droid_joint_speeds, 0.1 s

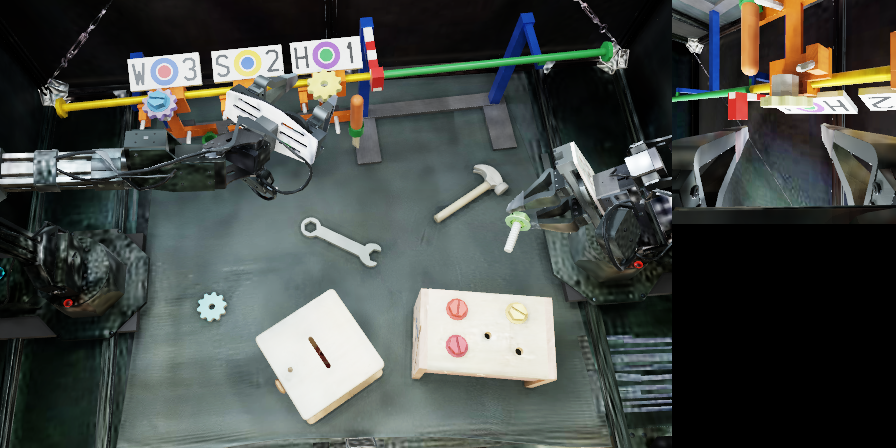R joints 5 -64 51 0 49 -61, -18 -243 270, -7 79 -60, -42 -57 -70, 25. L joints 4 -8 19 67 49 96, 181 39 312, 73 -54 -41, 59 80 0, 62. Camera -309 23 1003, 37 -1 -93, -6 -100 -2

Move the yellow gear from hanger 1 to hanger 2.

[-0.05, 0.01, -0.01, 0.09, 0.01, -0.08, 1.00, -0.01, 0.01, 0.02, 0.03, 0.00, -0.05, 0.00]
